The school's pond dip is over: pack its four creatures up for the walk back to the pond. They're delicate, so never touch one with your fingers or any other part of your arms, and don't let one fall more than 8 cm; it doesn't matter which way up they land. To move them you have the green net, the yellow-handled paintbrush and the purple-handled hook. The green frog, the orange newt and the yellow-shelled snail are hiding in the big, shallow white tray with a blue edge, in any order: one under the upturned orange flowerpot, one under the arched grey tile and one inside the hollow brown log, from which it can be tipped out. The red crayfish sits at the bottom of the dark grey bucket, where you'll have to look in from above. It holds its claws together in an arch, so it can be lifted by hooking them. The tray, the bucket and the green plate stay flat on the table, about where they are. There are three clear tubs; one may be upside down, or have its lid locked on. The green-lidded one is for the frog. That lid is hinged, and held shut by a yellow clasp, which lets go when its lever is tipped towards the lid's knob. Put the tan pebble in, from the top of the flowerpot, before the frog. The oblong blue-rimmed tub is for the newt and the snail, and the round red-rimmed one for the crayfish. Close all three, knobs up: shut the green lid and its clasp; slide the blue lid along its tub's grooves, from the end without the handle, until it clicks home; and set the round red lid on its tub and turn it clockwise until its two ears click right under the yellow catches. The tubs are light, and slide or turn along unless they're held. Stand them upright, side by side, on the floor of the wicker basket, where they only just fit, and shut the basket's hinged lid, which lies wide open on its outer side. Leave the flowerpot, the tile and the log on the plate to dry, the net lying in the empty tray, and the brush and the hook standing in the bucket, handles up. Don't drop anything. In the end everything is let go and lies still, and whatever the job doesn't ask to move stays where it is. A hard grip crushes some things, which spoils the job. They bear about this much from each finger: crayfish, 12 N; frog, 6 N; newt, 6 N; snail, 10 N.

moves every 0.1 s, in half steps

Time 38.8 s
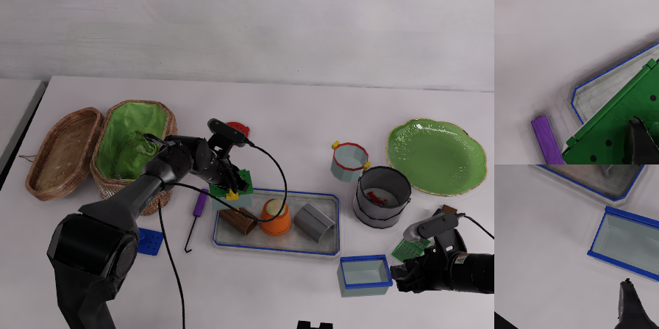C552 R565695344460582542587519546028 L490709403529587540581500442018

L508470435508490497490
L511468423508490497490
L510472441508492497490
L512476443506490498490
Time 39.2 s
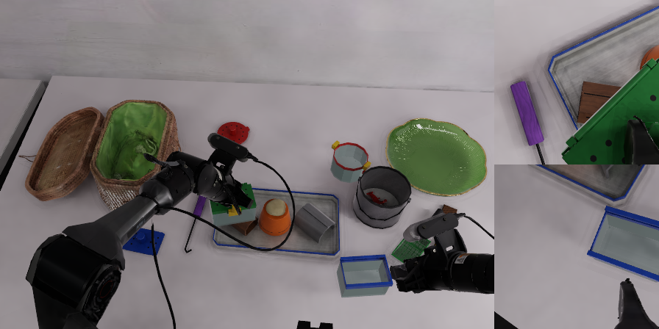C552 R565695344460582542587519546028 L491706392527587542584500446018

L514478435506488498490
L517478423506488498490
L512480443504490498490
L516484443504490498490
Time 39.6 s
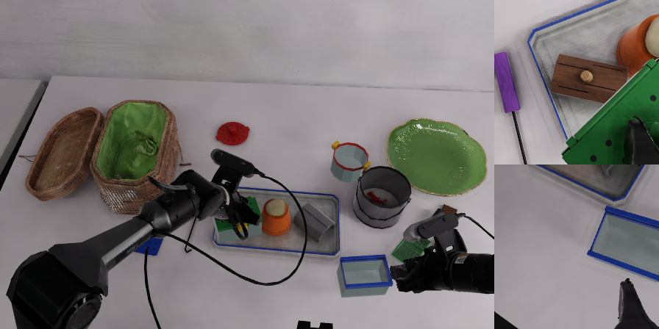C552 R565695344460582542587519546028 L494704381525586545587500451018

L524488436504488498490
L527492430504488498490
L533496432502484498490
L539500433502484500490
